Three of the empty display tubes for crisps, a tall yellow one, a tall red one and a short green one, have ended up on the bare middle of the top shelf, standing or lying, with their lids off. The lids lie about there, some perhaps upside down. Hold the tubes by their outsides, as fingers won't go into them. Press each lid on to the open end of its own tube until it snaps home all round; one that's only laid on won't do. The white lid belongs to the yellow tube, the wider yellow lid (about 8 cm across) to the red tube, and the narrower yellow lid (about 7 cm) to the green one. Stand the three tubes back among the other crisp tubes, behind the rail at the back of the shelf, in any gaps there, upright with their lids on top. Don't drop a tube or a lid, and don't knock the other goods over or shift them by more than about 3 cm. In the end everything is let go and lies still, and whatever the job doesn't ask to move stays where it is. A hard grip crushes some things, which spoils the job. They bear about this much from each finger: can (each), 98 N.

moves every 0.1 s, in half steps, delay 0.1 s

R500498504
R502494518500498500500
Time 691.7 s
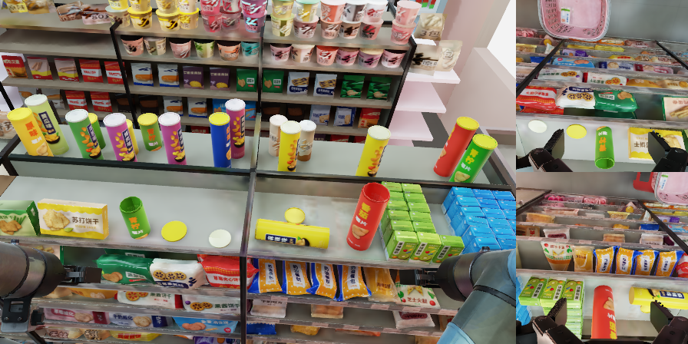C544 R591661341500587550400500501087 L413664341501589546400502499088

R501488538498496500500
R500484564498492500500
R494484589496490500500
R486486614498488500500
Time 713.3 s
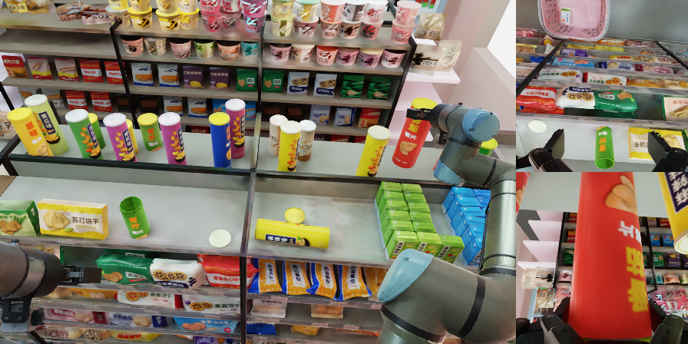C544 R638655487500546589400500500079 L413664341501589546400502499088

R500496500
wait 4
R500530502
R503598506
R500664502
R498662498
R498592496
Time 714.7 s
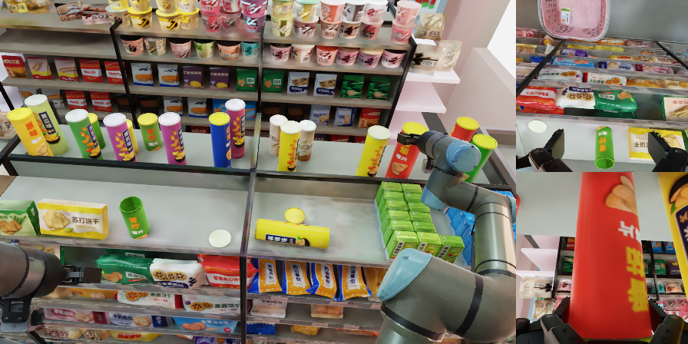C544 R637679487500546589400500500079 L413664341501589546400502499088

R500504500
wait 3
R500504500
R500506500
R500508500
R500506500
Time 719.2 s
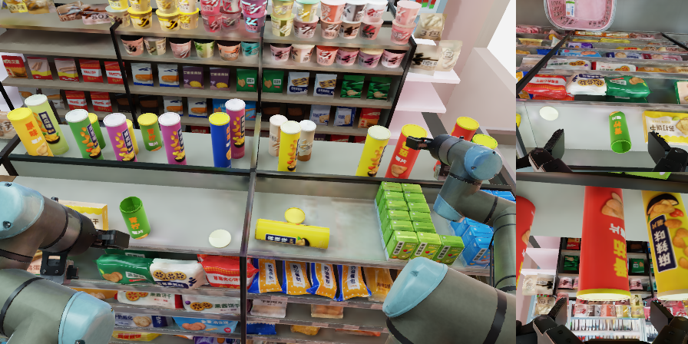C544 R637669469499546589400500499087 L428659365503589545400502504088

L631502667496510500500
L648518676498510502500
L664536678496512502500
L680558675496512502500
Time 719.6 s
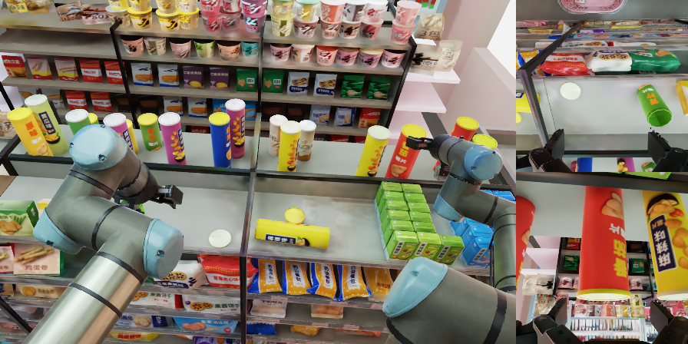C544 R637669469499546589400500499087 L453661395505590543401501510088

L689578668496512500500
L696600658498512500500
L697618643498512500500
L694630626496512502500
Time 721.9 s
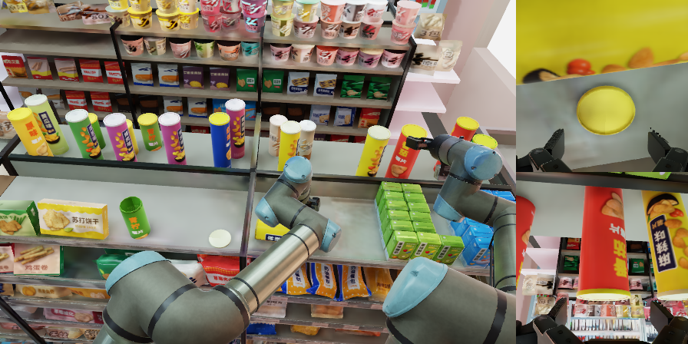C544 R637669469499546589400500499087 L541731448511592538404500529088

L498502498
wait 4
L500508500
L500518500
L500518500
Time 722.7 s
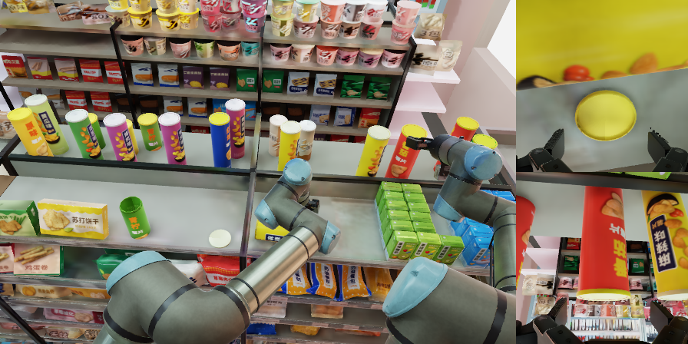C544 R637669469499546589400500499087 L541733447511592538404500529088

L500524500
L500524500
L500528500
L500524498
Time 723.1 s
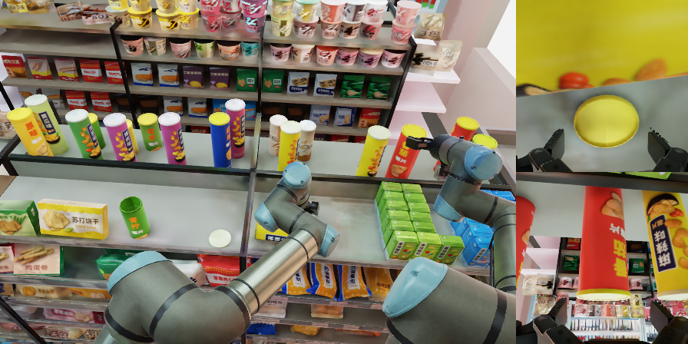C544 R637669469499546589400500499087 L541736447511592538404500529088

L500518500498500500463
L500510500498500500463
L500506500498500500463
L498504500500500500478
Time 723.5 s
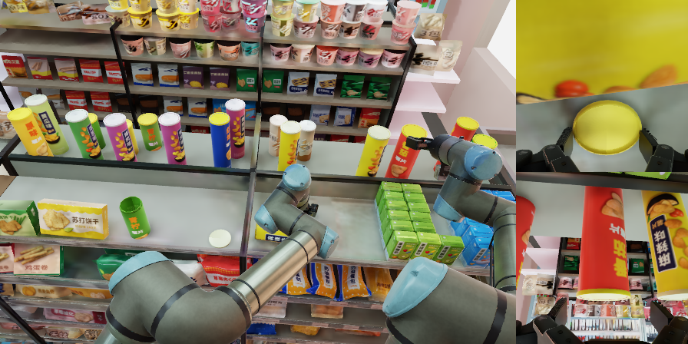C544 R637669469499546589400500499087 L541738447511592537404500529069

L498504500500500500481
L498504500500500500481
L498492498498500500481
L498480498
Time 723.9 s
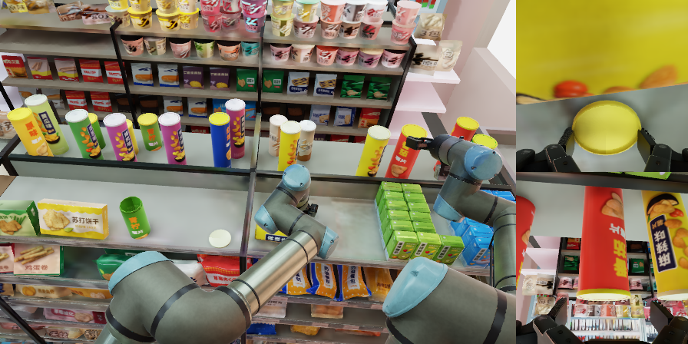C544 R637669469499546589400500499087 L541738447511592537404500529069

L498468498
L500458502
L500462502
L500476502
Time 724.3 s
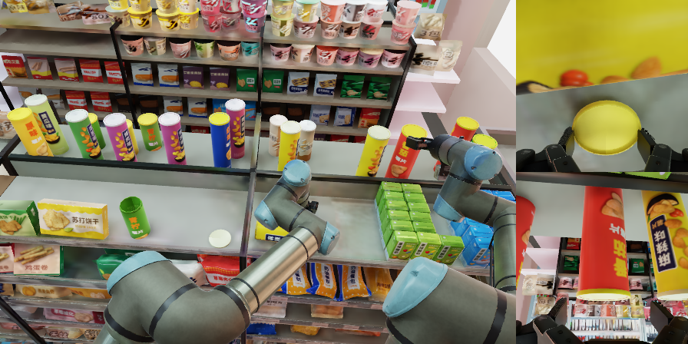C544 R637669469499546589400500499087 L541733447511592536404500529069

L500488500
L500492500
L500492500
L500492500
L500494500
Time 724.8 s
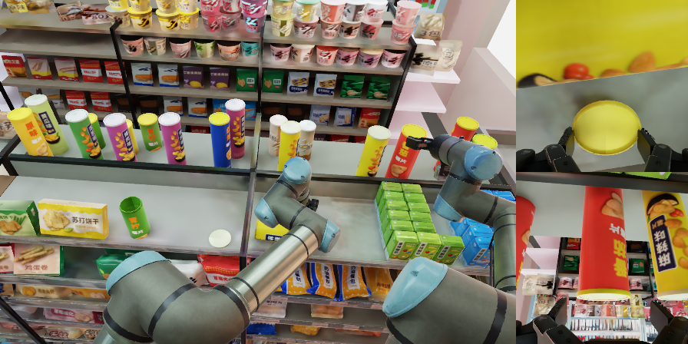C544 R637669469499546589400500499087 L541732447511592537404500529069

L500496500
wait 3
L502496502502498498490
L507486507503494490490
L512470517504488478490
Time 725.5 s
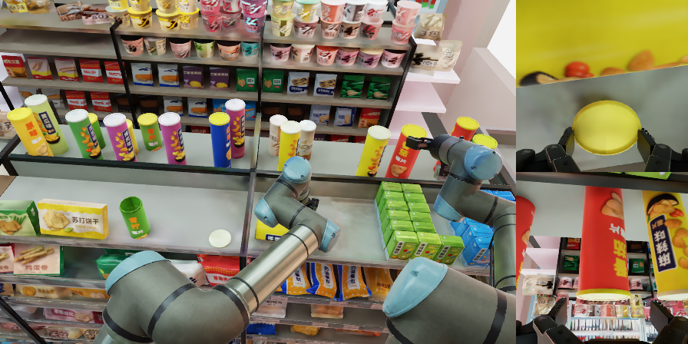C544 R637669469499546589400500499087 L541731448512592538404502528069

L516452527507484463490
L519432532508478453490
L521414534509476443490
L519394534506476435490
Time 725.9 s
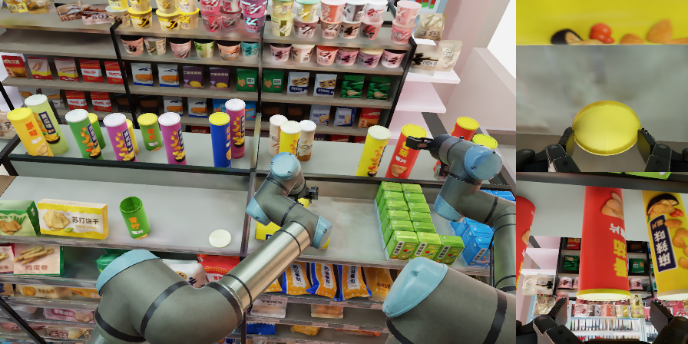C544 R637669469499546589400500499087 L544722452528586543404522519069

L513376531508478429490
L504356524506482425490
L495344512505486423490
L484334499505492423490
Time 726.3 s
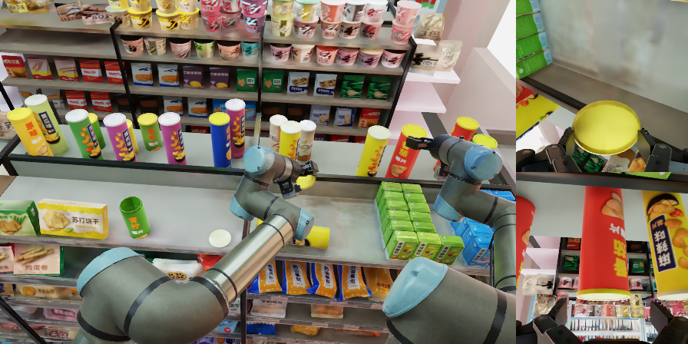C544 R637669469499546589400500499087 L546698458556564552422562509069

L473334484506496425490
L461336467506502429490
L454344454506508435490
L449358440507512443490
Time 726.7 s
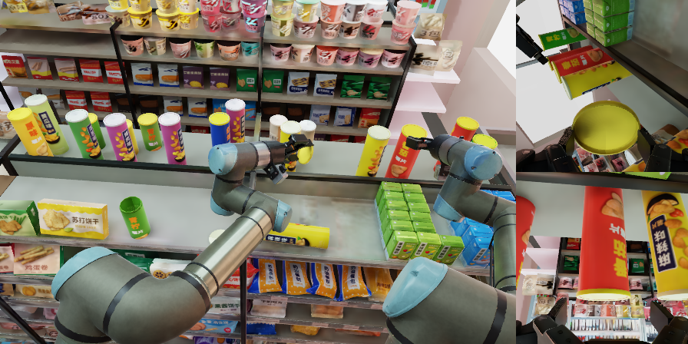C544 R637669469499546589400500499087 L541668454578530555457590510069

L448374434506516451490
L448396430505516459490
L452414434505516465490
L459436441506514473490
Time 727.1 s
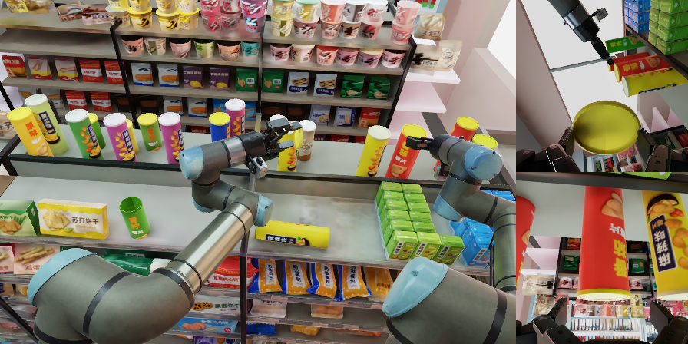C544 R637669469499546589400500499087 L532646443588503548487598517069

L470454454504512482490
L481474470503508490490
L491490487
hold
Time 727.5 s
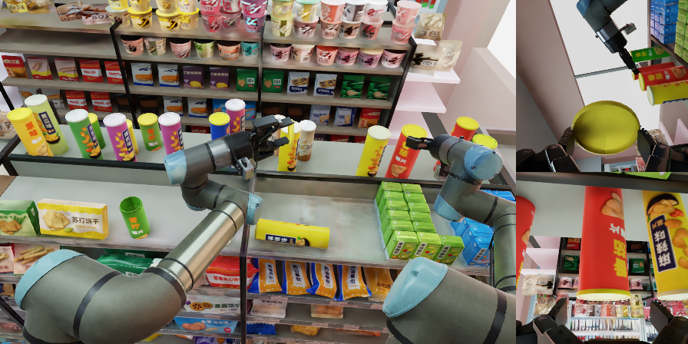C544 R637669469499546589400500499087 L527638435591492542500598520069

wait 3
R496500502500500502500
R484500503497500510500
R464500505494500521500
R442500507489500531500
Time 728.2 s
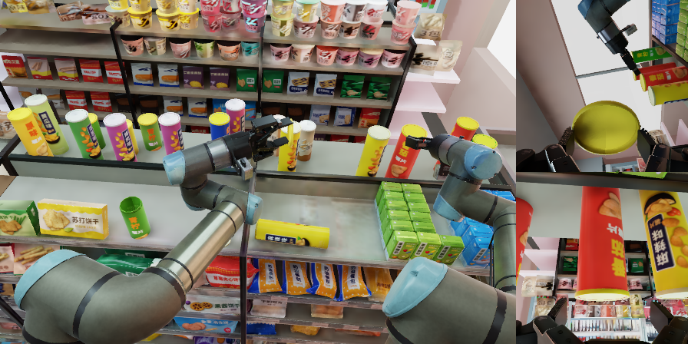C544 R634670470497547588400495500087 L527637435591492542500598520069

R424494505483500538500
R408492502478502546500
R393490497475502554500
R381486492471506559500
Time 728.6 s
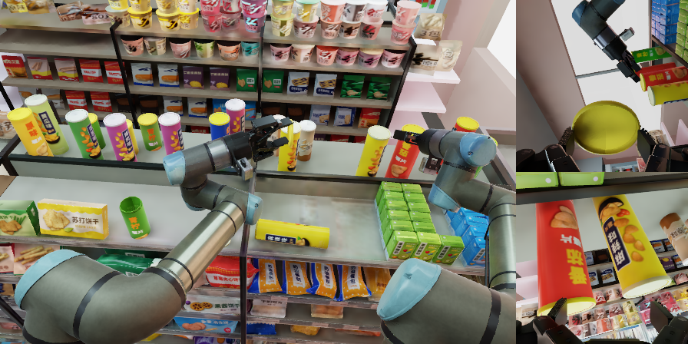C544 R622669470486554583404472502087 L527638435591492542500598520069

R370480485465506563500
R361476476460510566500
R355472466454512568500
R352466457449514565500
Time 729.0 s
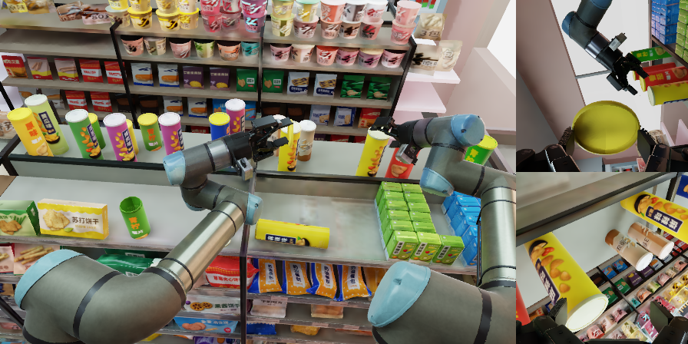C544 R598666467466562570423439517087 L527638435591492542500598520069

R349458449447514563500
R350454441445516561500
R354450436443518559500
R361446430441518555500
